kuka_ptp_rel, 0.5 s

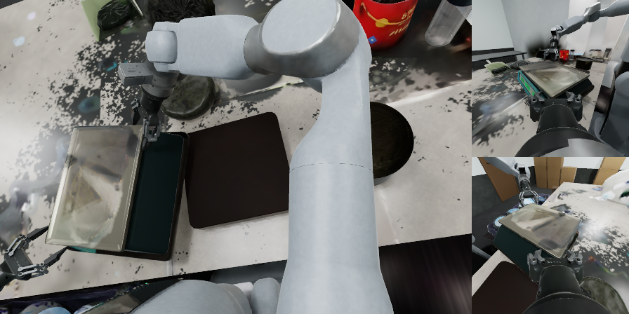R joints -156 -78 95 67 64 -5 -51, 476 160 193, -22 68 -70, 95 32 0, 81. L joints 149 -38 -82 -98 -53 -21 64, 252 410 188, 56 -72 -41, -79 -61 0, 82. Camera 105 -226 867, 34 18 -92, -16 -96 -24

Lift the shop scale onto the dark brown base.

R: PTP_REL {A1 1.35, A2 3.70, A3 -2.72, A4 -1.26, A5 -0.82, A6 5.58, A7 -5.71}
R: GRIP(70.1)
L: PTP_REL {A1 1.39, A2 -5.90, A3 2.50, A4 -12.46, A5 5.47, A6 3.69, A7 -9.72}
L: GRIP(71.3)
